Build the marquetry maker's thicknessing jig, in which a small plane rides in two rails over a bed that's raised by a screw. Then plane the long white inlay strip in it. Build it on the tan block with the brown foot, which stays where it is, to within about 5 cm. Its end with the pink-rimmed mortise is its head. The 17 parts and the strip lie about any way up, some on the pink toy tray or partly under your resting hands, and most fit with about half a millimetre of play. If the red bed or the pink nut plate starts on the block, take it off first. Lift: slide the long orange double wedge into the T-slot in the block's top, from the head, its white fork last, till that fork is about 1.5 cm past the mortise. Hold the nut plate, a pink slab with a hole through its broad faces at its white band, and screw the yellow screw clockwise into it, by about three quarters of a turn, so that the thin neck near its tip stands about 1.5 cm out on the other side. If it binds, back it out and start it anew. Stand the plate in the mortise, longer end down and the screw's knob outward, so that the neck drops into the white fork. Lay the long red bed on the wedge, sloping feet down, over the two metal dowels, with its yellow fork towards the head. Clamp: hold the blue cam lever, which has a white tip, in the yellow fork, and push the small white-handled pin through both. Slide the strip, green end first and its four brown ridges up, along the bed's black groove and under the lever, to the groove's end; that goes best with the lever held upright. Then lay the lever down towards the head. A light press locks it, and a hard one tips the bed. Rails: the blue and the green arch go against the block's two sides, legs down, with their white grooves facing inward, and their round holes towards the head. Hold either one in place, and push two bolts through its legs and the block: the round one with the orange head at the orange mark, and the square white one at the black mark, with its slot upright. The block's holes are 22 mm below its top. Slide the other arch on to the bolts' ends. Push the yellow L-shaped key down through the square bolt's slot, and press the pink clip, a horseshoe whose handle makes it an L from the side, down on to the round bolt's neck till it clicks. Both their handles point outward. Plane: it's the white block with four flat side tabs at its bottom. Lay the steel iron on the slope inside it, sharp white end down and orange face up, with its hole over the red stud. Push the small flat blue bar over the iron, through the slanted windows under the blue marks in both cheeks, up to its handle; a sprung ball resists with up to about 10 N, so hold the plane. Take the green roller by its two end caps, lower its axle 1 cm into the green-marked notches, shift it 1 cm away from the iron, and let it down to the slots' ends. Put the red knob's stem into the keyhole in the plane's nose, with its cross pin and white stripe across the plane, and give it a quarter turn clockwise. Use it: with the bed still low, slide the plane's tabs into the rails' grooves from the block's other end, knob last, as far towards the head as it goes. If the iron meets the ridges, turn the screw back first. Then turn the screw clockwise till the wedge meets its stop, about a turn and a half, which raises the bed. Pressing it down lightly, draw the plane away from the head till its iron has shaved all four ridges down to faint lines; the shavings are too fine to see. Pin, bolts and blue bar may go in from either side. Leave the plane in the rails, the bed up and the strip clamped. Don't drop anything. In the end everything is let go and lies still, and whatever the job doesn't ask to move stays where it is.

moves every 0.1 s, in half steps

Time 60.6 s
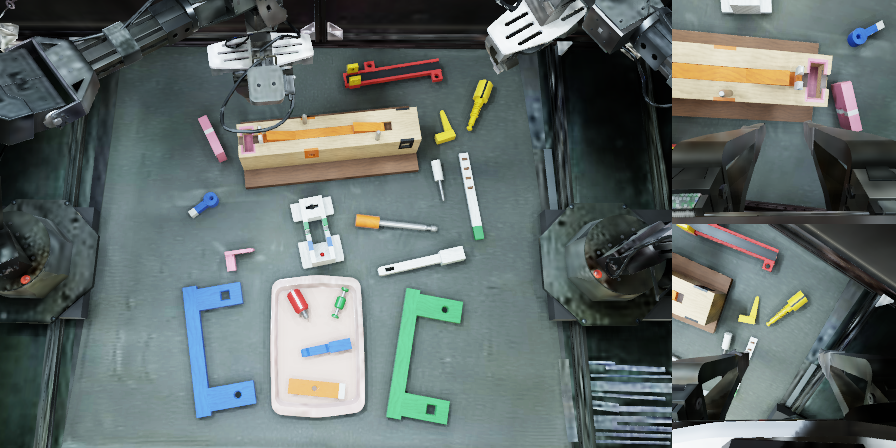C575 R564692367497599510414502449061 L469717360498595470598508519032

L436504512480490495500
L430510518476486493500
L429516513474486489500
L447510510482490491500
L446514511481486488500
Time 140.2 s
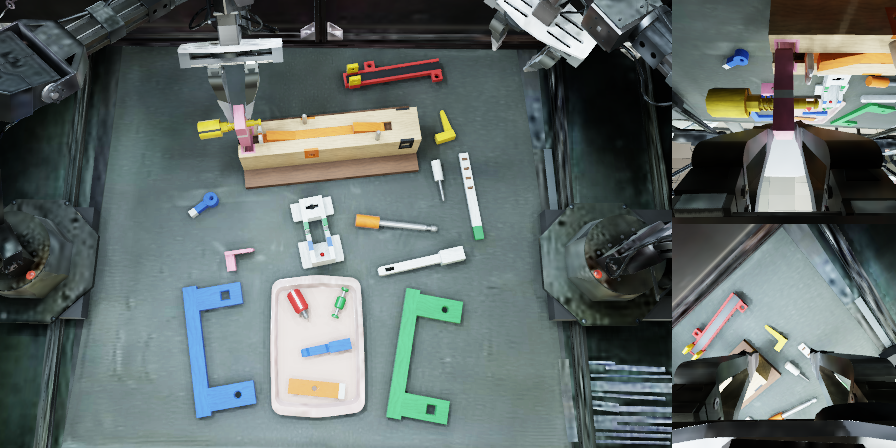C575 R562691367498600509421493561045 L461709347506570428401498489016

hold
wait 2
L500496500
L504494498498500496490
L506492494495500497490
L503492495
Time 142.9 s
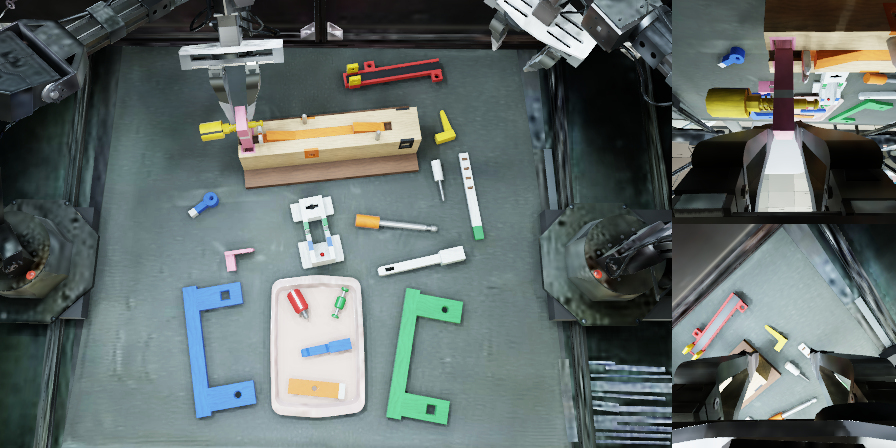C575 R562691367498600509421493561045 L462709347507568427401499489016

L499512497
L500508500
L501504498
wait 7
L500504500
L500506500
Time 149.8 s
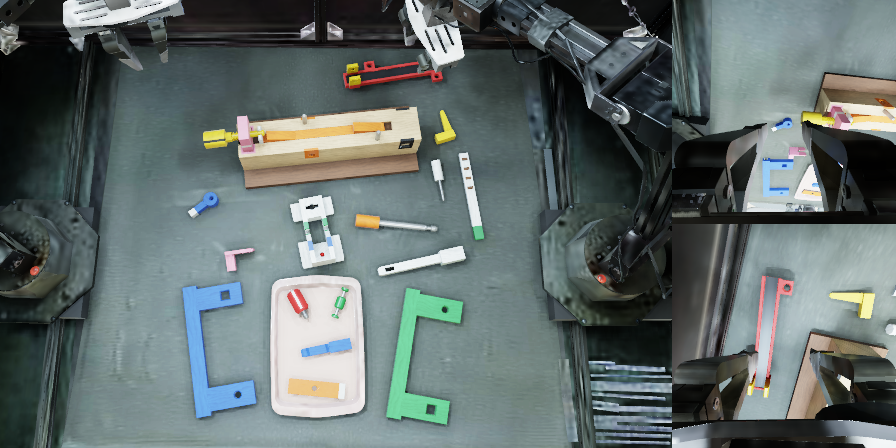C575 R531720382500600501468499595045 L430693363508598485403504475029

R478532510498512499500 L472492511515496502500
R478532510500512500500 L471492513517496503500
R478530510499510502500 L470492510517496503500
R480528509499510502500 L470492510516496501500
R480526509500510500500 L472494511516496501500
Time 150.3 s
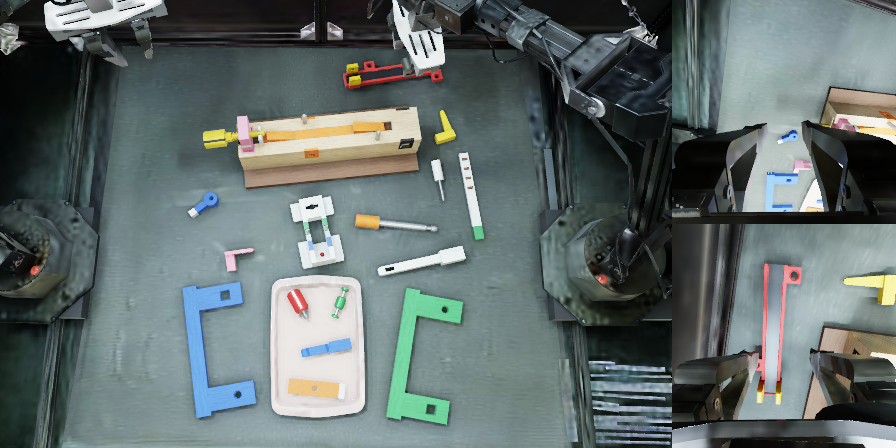C575 R527727385500600501476499597045 L425693364507600495404506474029

R480528509498510499500 L471494513515494502500
R485518505 L480496509511496502500
R488516504 L482496510509496501500
R488514504500506500500 L483496508509498501500
R488516504 L482496510509496501500
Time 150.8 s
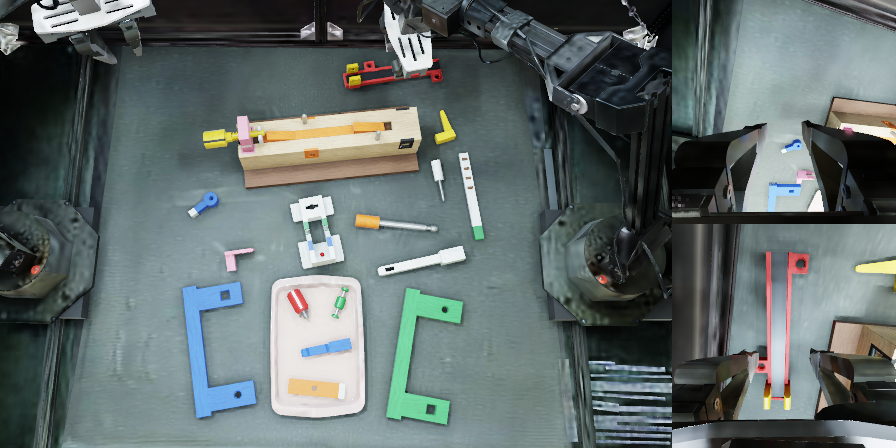C575 R524731386500600500480500598045 L421692365506600501404506473029

R492510502 L486496508509498501500
R493508503 L486496508509498501500
R492508505500504500500 L486496508509498501500
R490510505 L486496508509498501500
R490512505500506500500 L483498508508496502500
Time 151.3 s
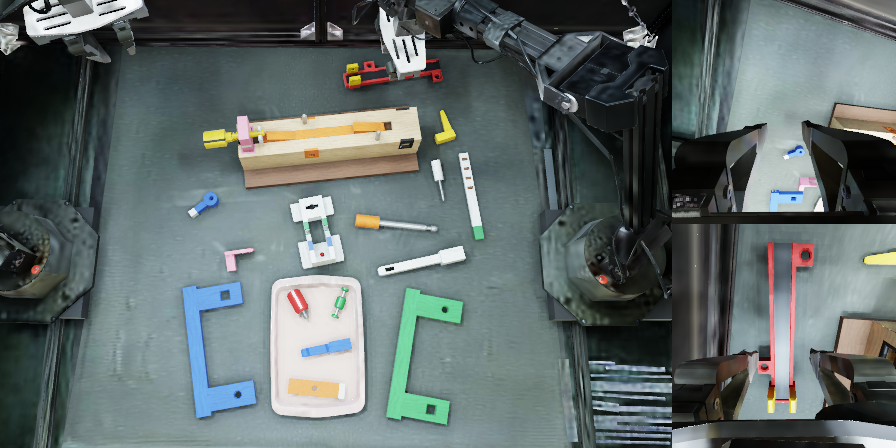C575 R522734387500600500481500598045 L419692366506600506404507473029

R493506503 L489498507506498501500
R497502501 L493498507
L496498507
L494498506
L494498506
L496496507
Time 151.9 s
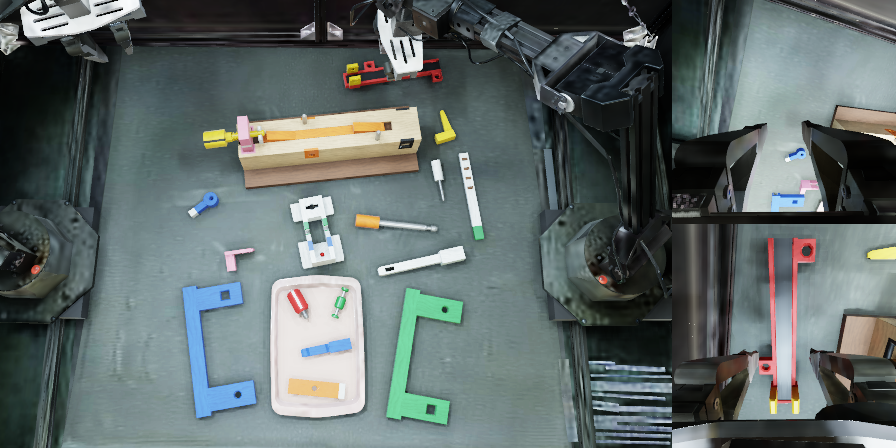C575 R522735387500600500482500598045 L418692366505600507404507473029

L496498507
L496498507
L496498507
L496498507
L496498507
L497498505
hold
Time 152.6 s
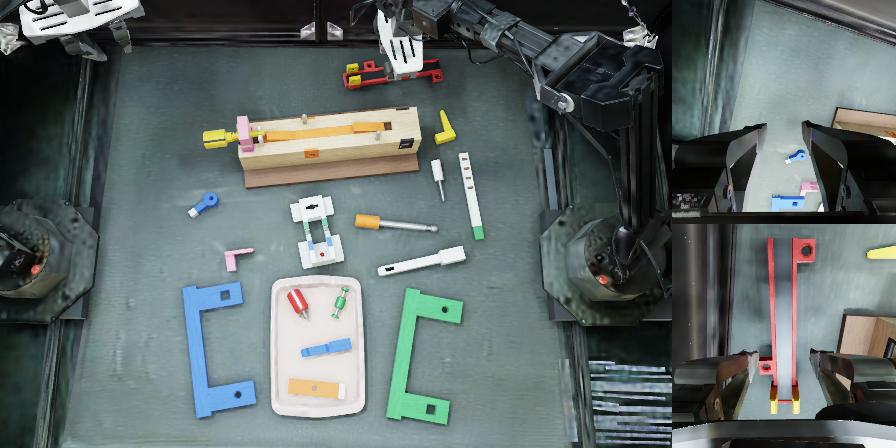C575 R522735387500600500483500599045 L418692366505600508404507473029

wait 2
R497514501500500500496
R497526501
R499532502
R501528498
R504524498
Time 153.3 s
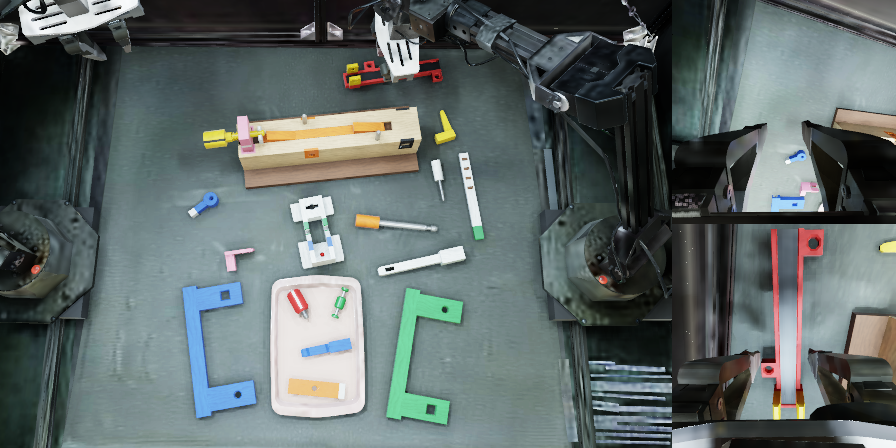C575 R520738388499600501483499599042 L418692366505600508404507472029

R505526496
R506526494
R506528494
R507528493
R507524493
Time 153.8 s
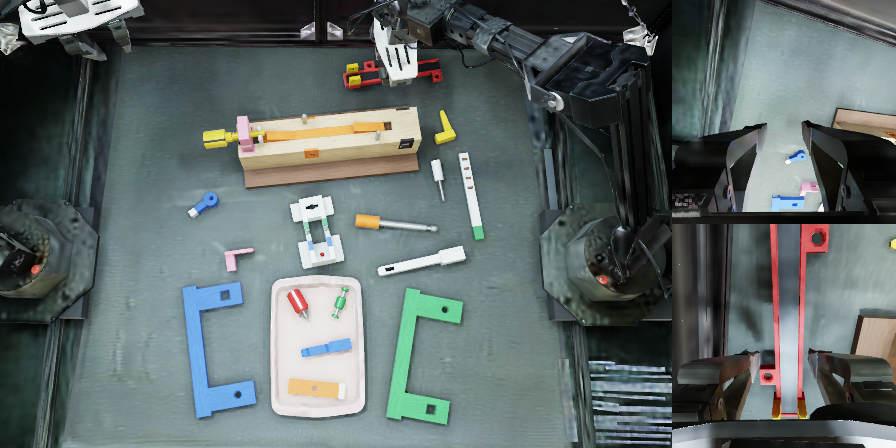C575 R520742388499600501483499599042 L418692366505600508404507472029

R509518494
R509514494
R509512494
R508510495
R508510495
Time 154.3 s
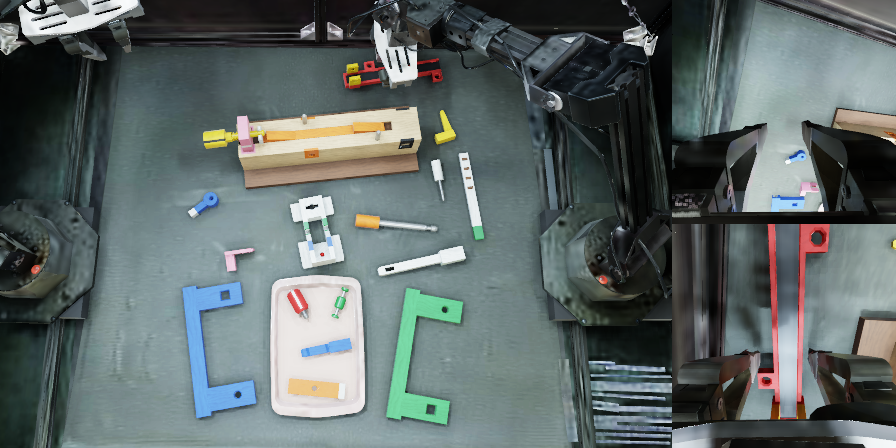C575 R520743388500600501483499599042 L418692366505600508404507472029

R507508497
R505508496
R507506497
R505506496
R505506496
R505506496
R505506496
R504504498
R504504498
R505506496
R504506498
R505506496
R505506496
R504504498
R504504498
R505506496
R504506498
R505506496
R507506497
R506504499
R506504499500500500500
R504504498
R504502498
R504500498
R504500498
R504500498
R506500499
R506500499
R503500499
R504500498
R506500499
R506500499
R503498499
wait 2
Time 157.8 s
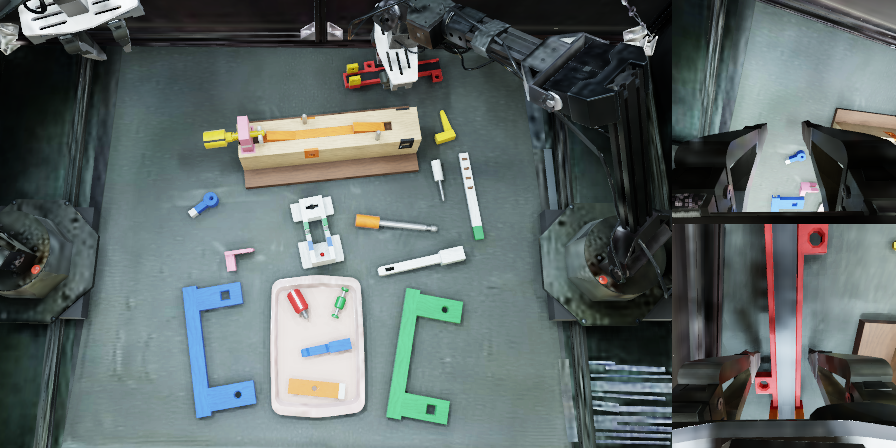C575 R521744387500600501483499599042 L418692367505600508404507472029

R503498499500500500460
R503498499500500500460
R503498499500500500473
R503498499500500500475
R503498499500500500475
R502500497500500500475
R502478497
R503456499
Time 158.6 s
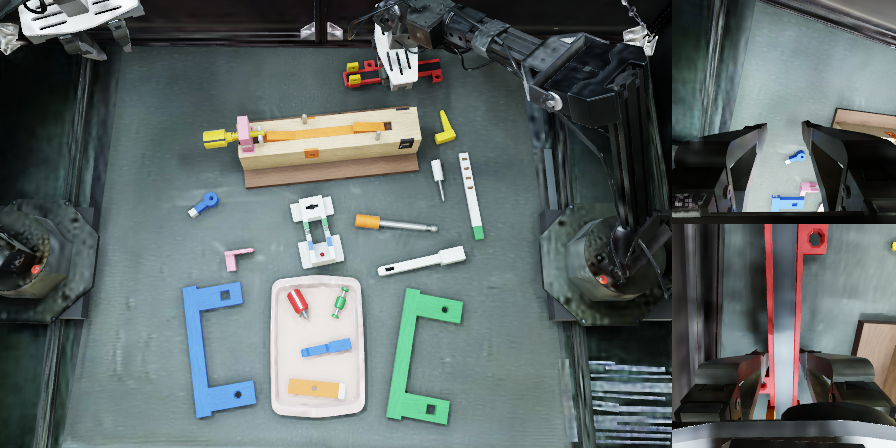C575 R521744387501600500483500599026 L418692367505600508404507472029

R487434490
R470416484
R442402464504502505490
R427394448504502505490
R419390434502502504490
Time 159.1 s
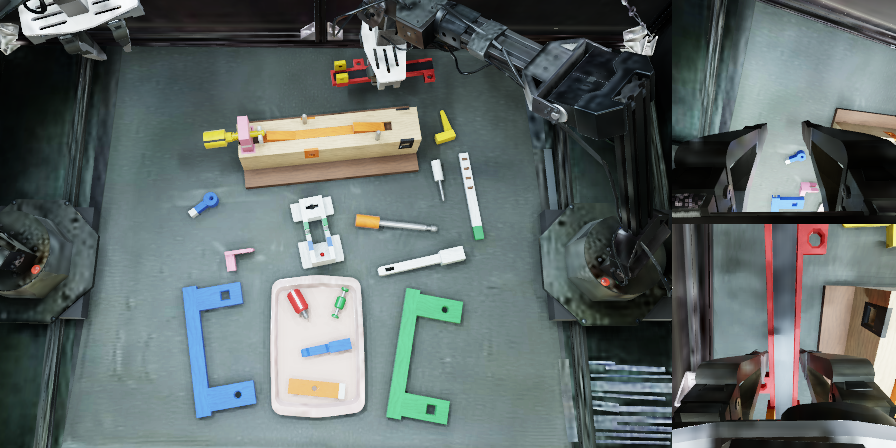C575 R513730379502600499485501599026 L418692367505600508404507472029

R422388428
R434406431501502506490
R446422436503502507490
R452434440504502505490
R466446460
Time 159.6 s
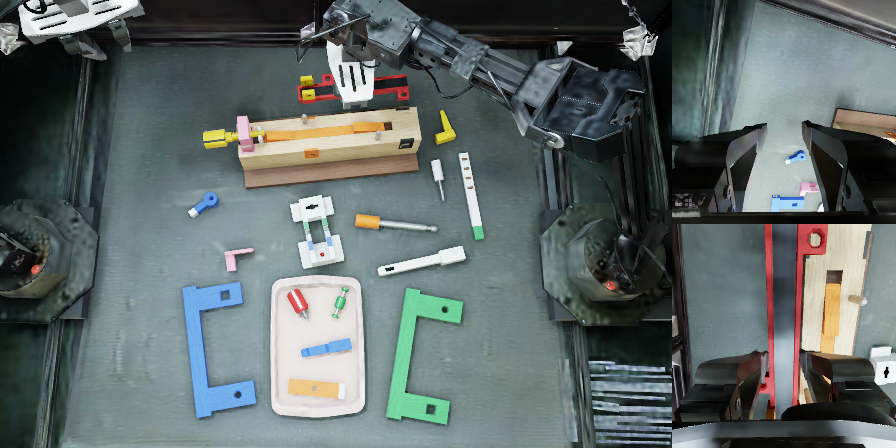C575 R501717364502600499487501599026 L418692367505600508404507472029

R468464461501500506490
R471478463
R473482464501502506490
R472484466501502506490
R474486470
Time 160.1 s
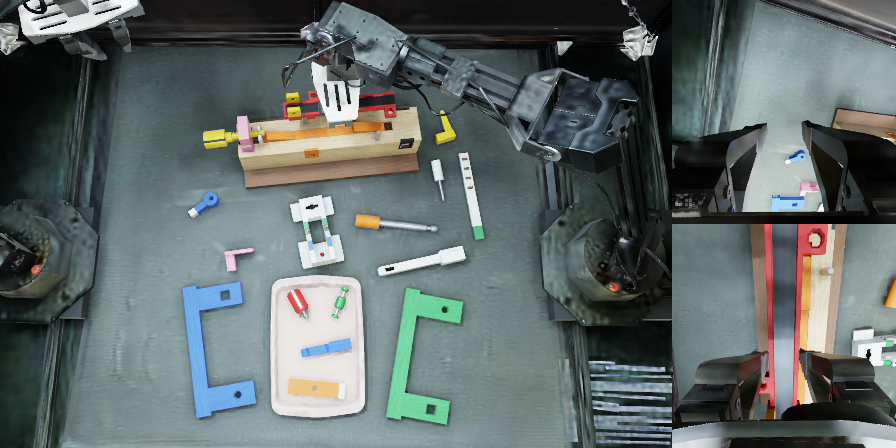C575 R496716356502600499488501599026 L418692367505600508404507472029

R483486482
R486490489
R487494490
R487498490
R490502486
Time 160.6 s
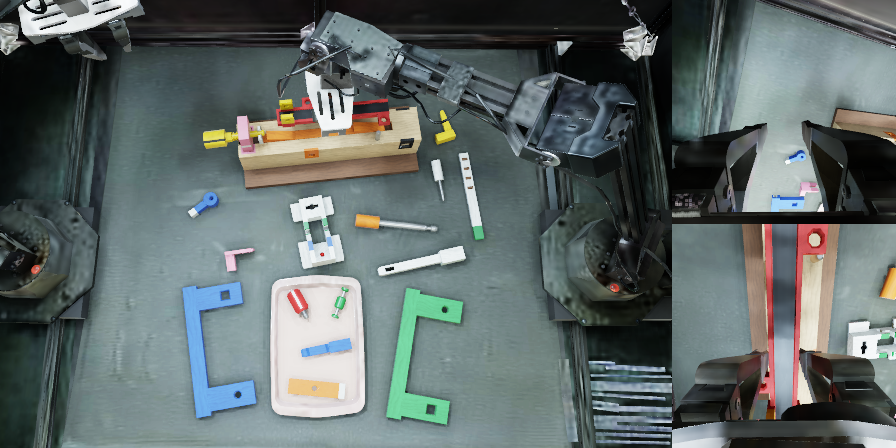C575 R494716354500600499488501599026 L418692367505600508404507472029

R491504485502502501490
R492508486
R495506490
R499502494
hold
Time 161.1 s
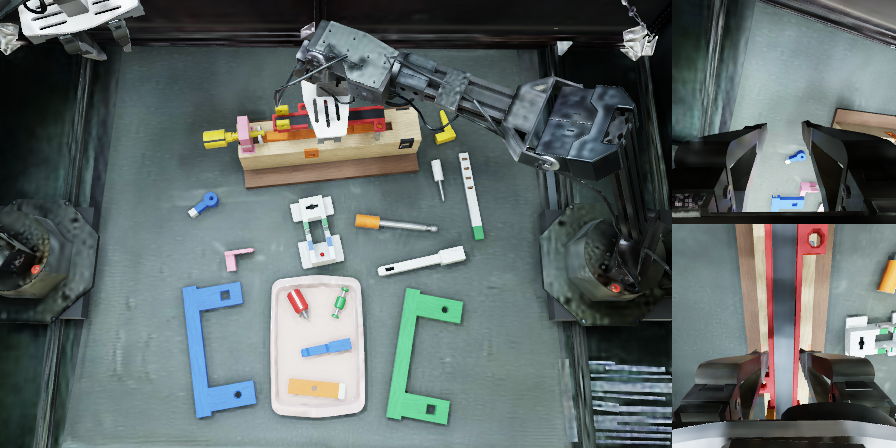C575 R492717352500600500489500599026 L418692367505600508404507472029

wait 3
R500504500
R500508500500498500490
R500512500
R499514497500496500490
R501516498
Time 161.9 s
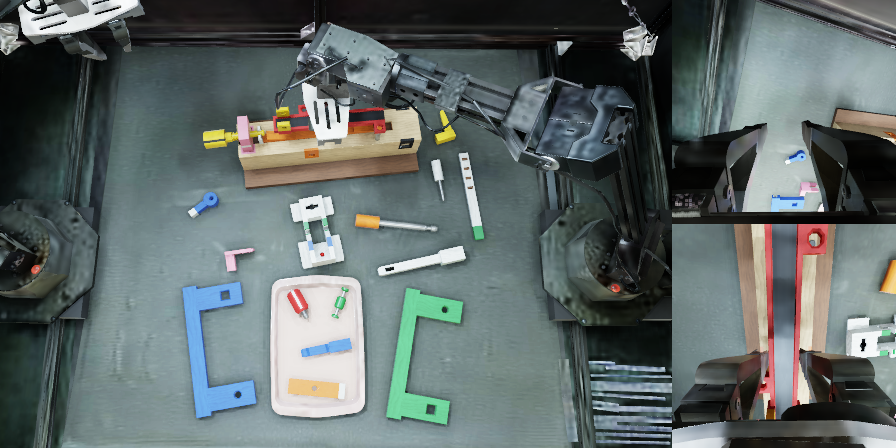C575 R492719352499600500489499599026 L418692367505600508404507472029

R501518498
R501514498
R499508497
R499506497
R499506497
R499506497
R499506497
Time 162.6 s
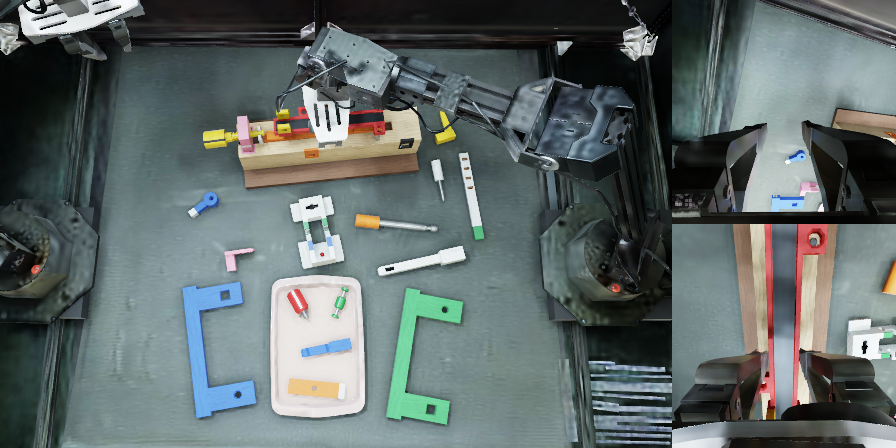C575 R492720352499600500488499599026 L418692367505600508404507472029

R500504500
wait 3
R500502500
R500506500
R500508500
R500510500
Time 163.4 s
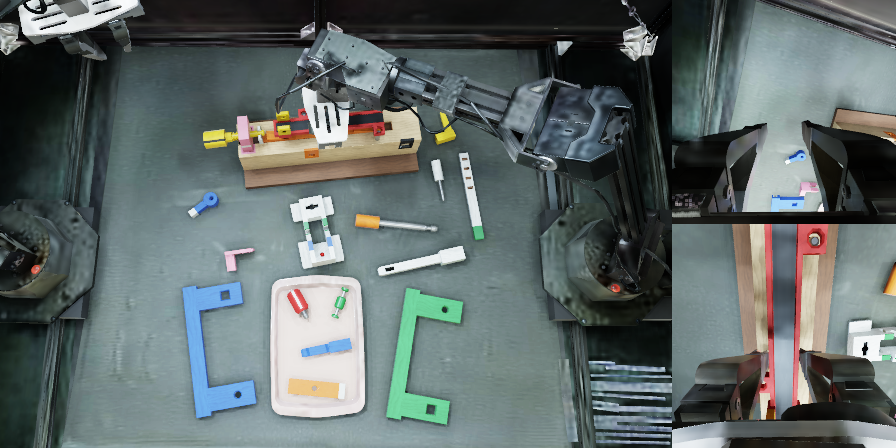C575 R492721352500600500487500599026 L418692367505600508404507472029

R501512498
R503512499
R503508499
R502504501
hold
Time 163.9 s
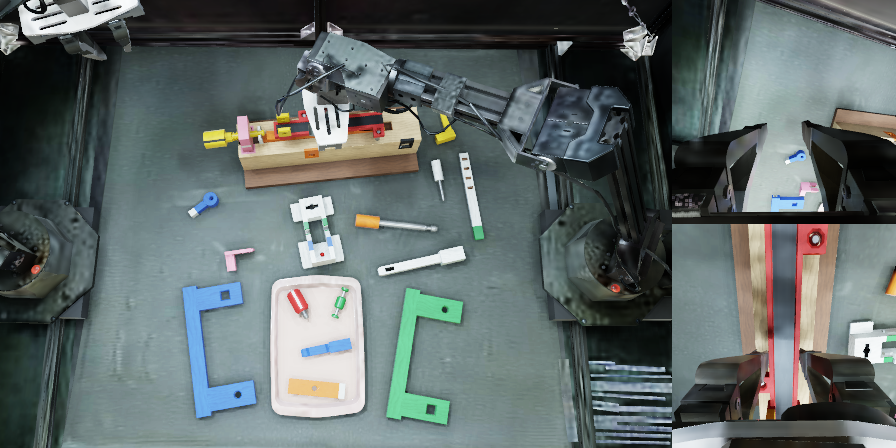C575 R492723351500600500487500599026 L418692367505600508404507472029

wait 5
R502506501
R502510501
R500512500
R500512500
R500508500
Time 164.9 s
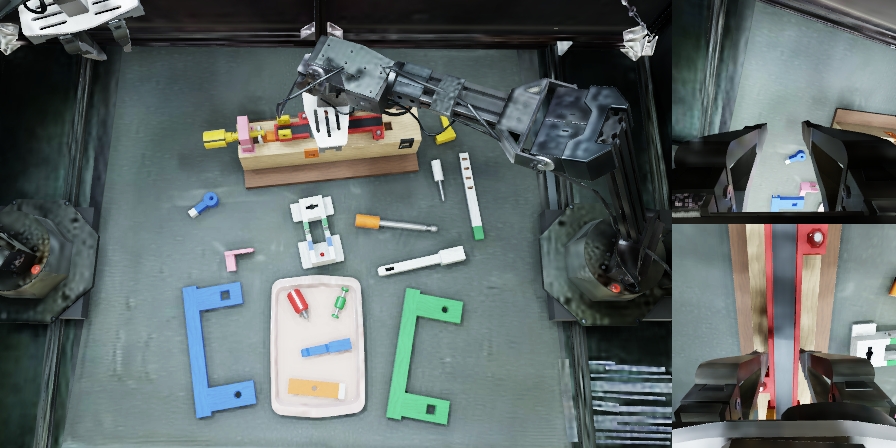C575 R492725351500600500487500599026 L418692367505600508404507472029

R500504500
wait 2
R500502500501500498515
R500502500501500498515
R502502501500502500513
hold
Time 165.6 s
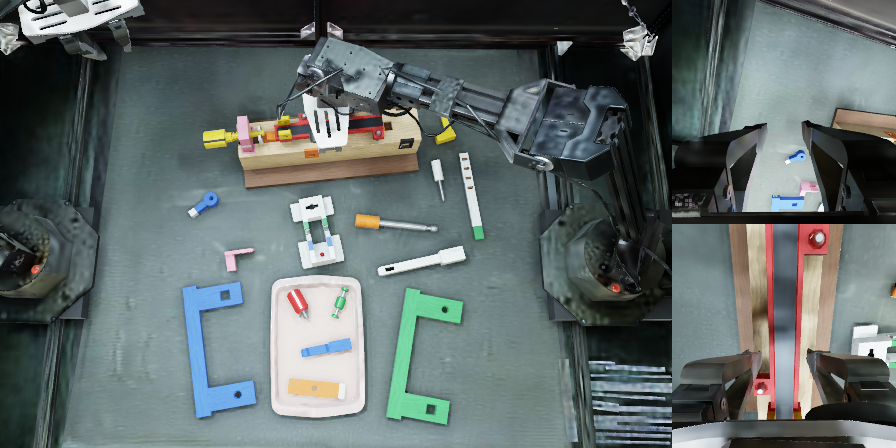C575 R492725352500600501487499599039 L418692367505600508404507472029

hold
hold
R498496499
R499476502
R499452502
R509438505502490501500
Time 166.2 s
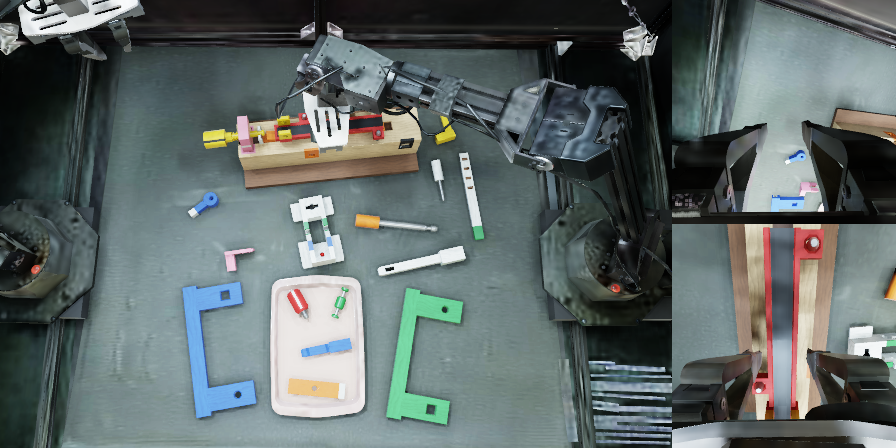C575 R493724351502600500486501599039 L418692367505600508404507472029

R519432512502482504500
R533440518501470506500
R548456525501464506500
R561470523501460503500
R561474519502460504500
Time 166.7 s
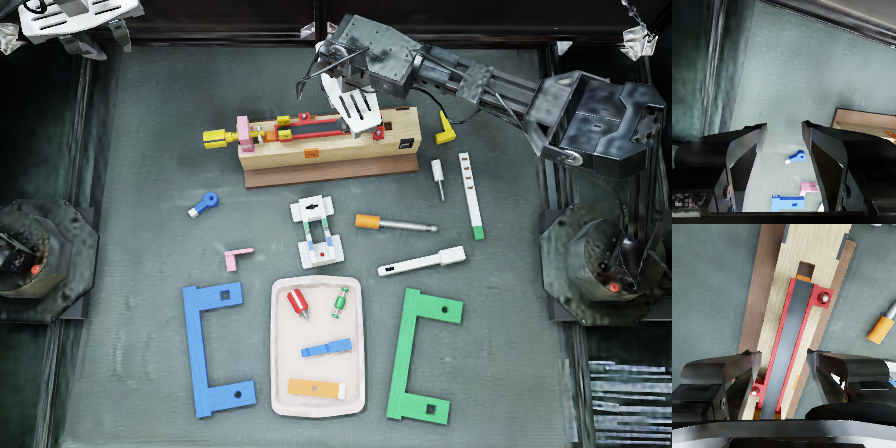C575 R502717353502600499460502591039 L418692367505600508404507472029

R563474516502458504500
R565476512502458504500
R566480510502460504500
R567486509501460503500
R558490505501464503500
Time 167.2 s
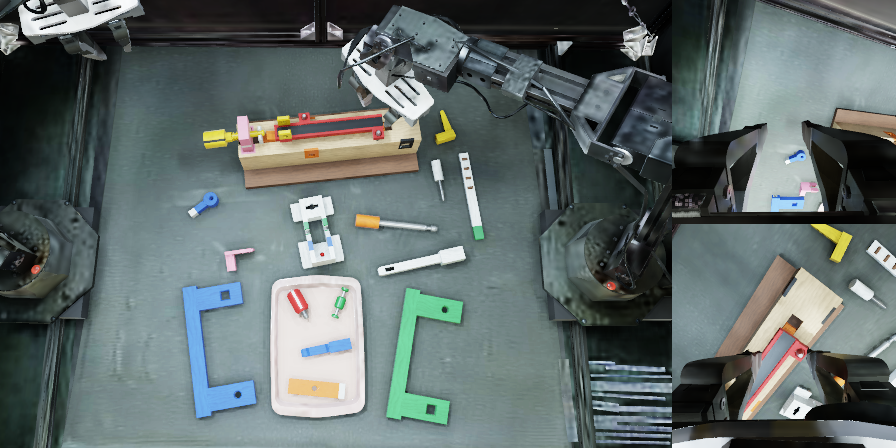C575 R516715355502600499431502572039 L418692367505600508404507472029

R551492505501470503500
R541494502502476504500
R537496501502480504500
R534498502502480501493
R534500502502480501493
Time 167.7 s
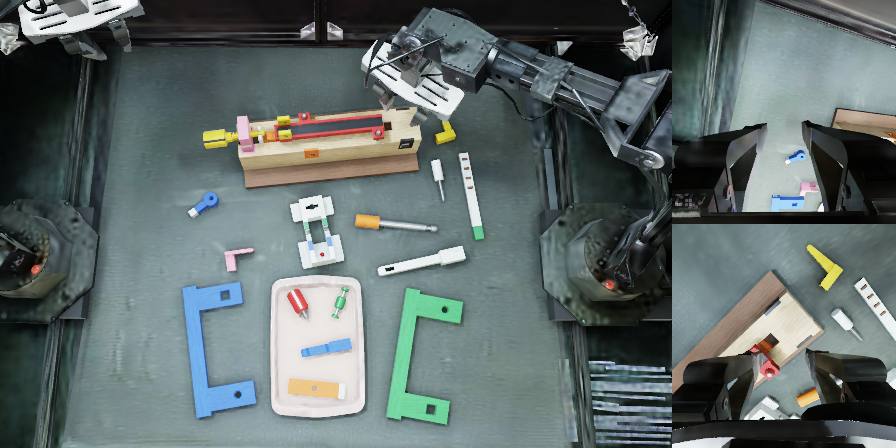C575 R525716354502600499418502557035 L418692367505600508404507472029

R536502503502480501500
R536502503502480504500
R536504503502478504500
R537506501501478503500
R536510499502478501500
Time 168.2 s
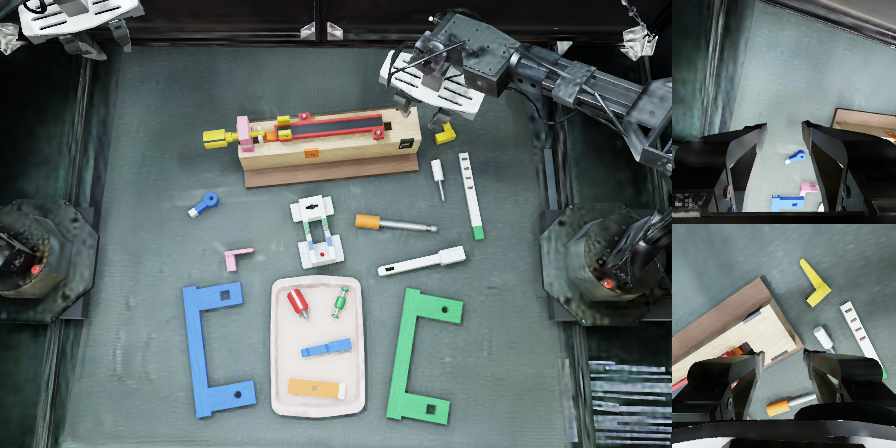C575 R533718353501600499409501541033 L418692367505600508404507472029

R536514499502480501500
R536516499502478501500
R538518500502478501500
R539520498502478501500
R540522496502478501500
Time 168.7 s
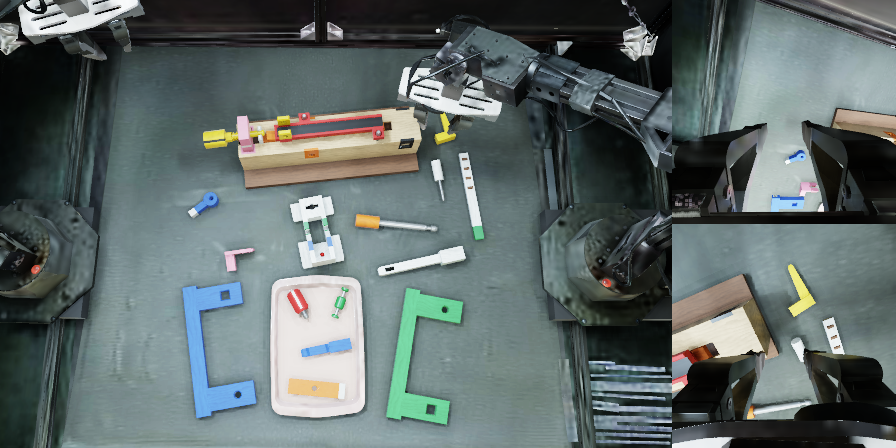C575 R541722352501600499403501523033 L418692367505600508404507472029

R540526496502478501500
R539528498502478501500
R538530495502476501500
R539532494502476501500
R536530494502480501500
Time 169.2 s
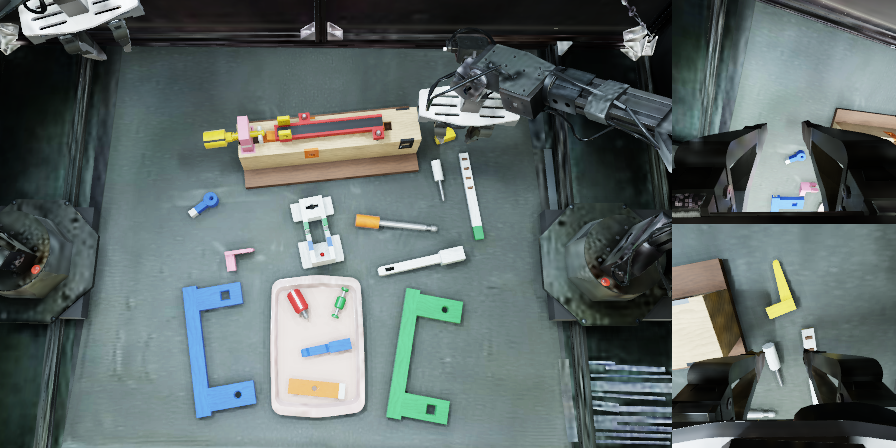C575 R549729350501600499400501504033 L418692367505600508404507472029

R531528496502484501500
R525524497502486501500
R517516499502490501500
R514512499502494501500
R514512499500494500500
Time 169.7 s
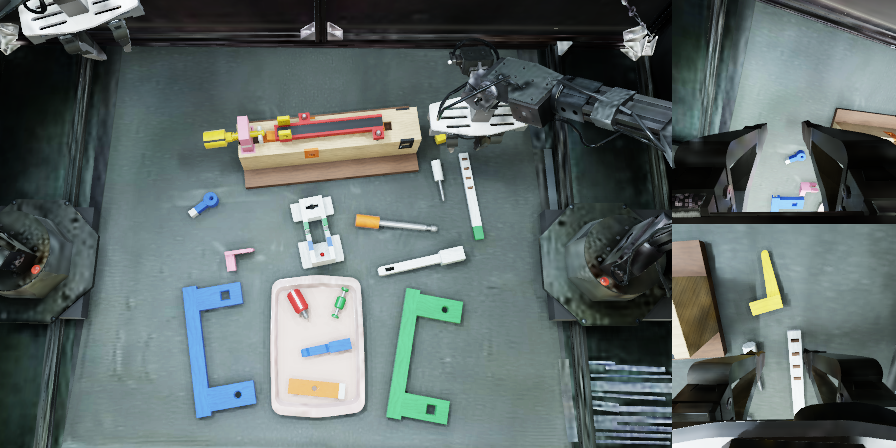C575 R553733348501600500400501494033 L418692367505600508404507472029

R514514499500494500500
R513512501500494500500
R513514498500494500500
R513512498500494500500
R509508501
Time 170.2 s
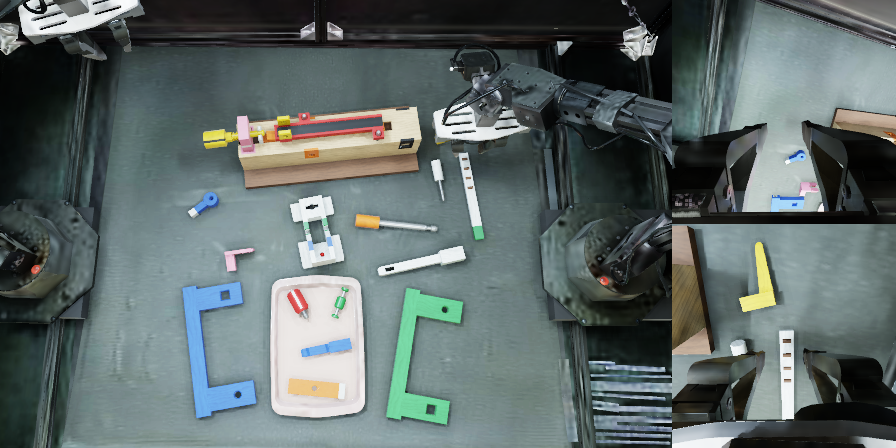C575 R556736347501600499401501489033 L418692367505600508404507472029

R505504503
R502502504
hold
hold
hold
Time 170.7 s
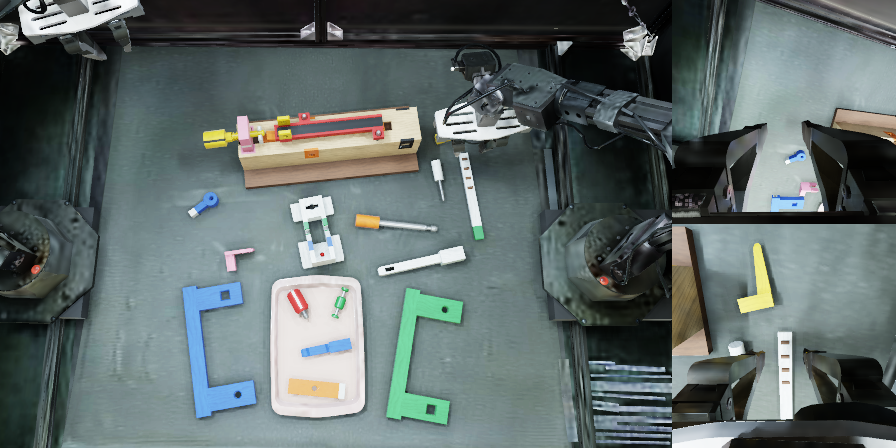C575 R556736348501600500401501488033 L418692367505600508404507472029

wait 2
R500516500
R501528498
R501534498
R503528499
R504526498
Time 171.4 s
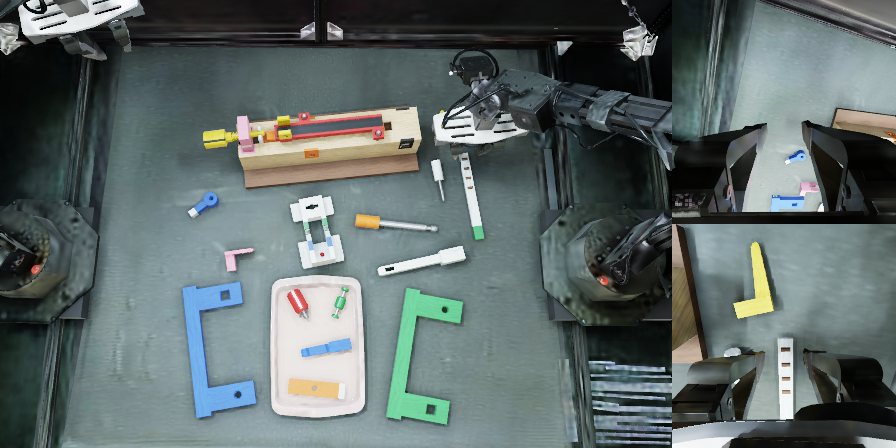C575 R556740348500600500401500488033 L418692367505600508404507472029

R502524497
R502524497
R501522498
R502522497
R502522497
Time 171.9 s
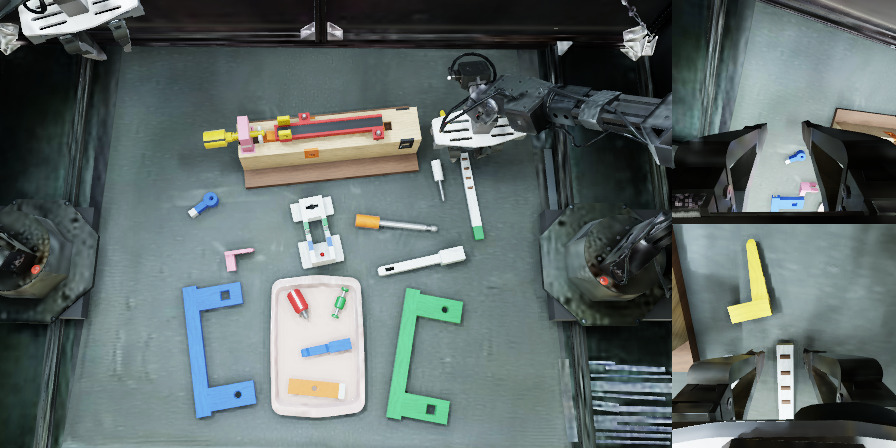C575 R556744348500600500401500488033 L418692367505600508404507472029

R502516497
R502508497
R502506497
R502506497
R502506497
R502506497
R502506497
R502506497
R502506497
R502506497
R502504497
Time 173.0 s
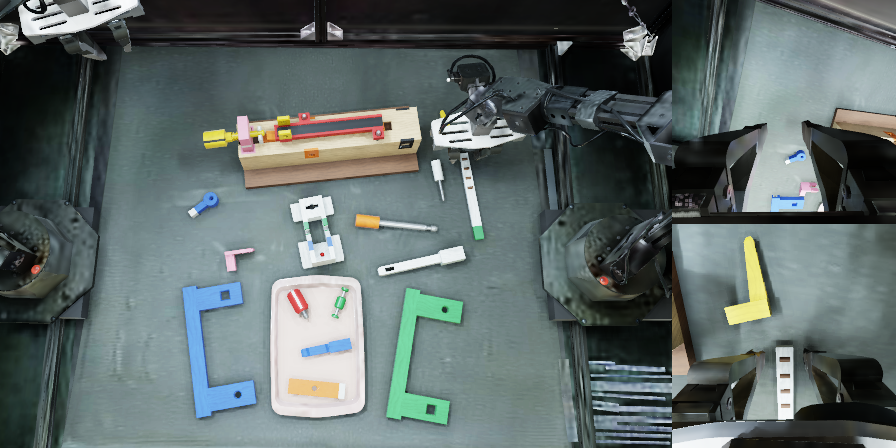C575 R556745348500600500401500488033 L418692367505600508404507472029

hold
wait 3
R501502498501500498467
R501502498501500498467
R499502497500500500480
R498502499500500500486
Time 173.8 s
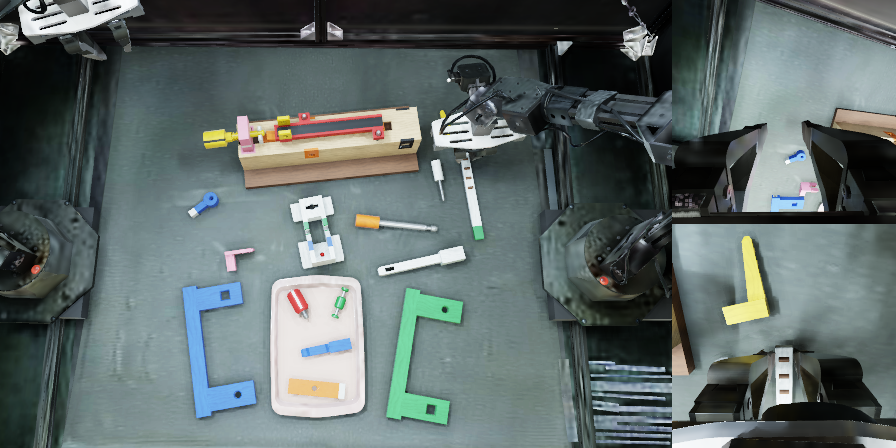C575 R556745348501600500401501488015 L418692367505600508404507472029

R498502499500500500486
R497502498500500500486
R498480499
R498458499
R486442503499512502490
R468432513501522503490
R457438516501534503490
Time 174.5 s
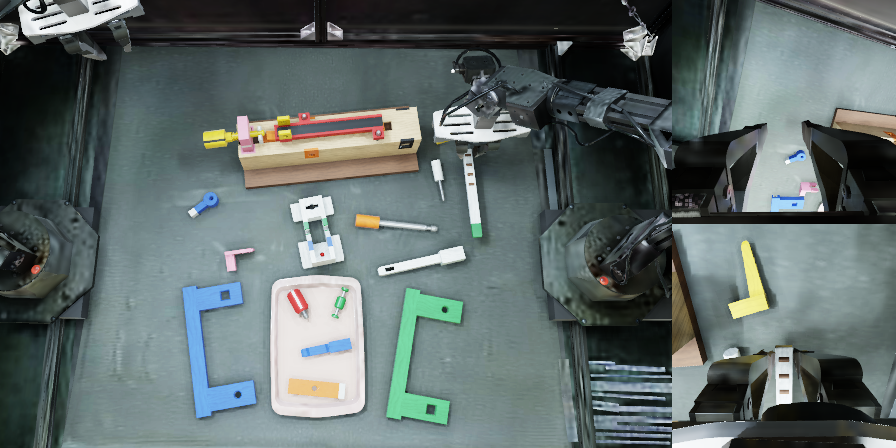C575 R556738348503600497400503498015 L418692367505600508404507472029

R453444518501538503490
R450446516501540503490
R450448516499540502490
R451452515497540501490
R452454513496540500490
